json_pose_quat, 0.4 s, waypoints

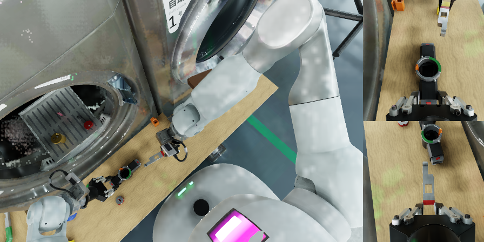R 363 -29 292, 7 33 -94, 98 -18 1, 24. L 407 194 261, 1 -50 -87, -100 -2 0, 36. Camera 203 13 1180, 23 -20 -95, -66 -75 0
{"right": {"position": [0.363, -0.029, 0.292], "rotation": [0.106, -0.756, -0.631, -0.134], "gripper": 0.024}, "left": {"position": [0.407, 0.194, 0.261], "rotation": [0.179, 0.692, -0.675, 0.185], "gripper": 0.036}}

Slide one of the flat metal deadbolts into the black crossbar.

{"right": {"position": [0.365, -0.023, 0.280], "rotation": [0.107, -0.757, -0.631, -0.134], "gripper": 0.007}, "left": {"position": [0.409, 0.198, 0.261], "rotation": [0.188, 0.661, -0.704, 0.179], "gripper": 0.020}}
